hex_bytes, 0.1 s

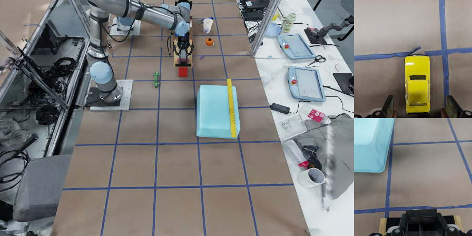R 33 865 933, -1 76 -65, -100 0 1, 40. L 43 918 1543, 0 100 0, 100 0 -6, 70. Camera 997, -1 87 49, 100 1 0

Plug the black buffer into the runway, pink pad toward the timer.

800800800800800800EF5800800800800800800338
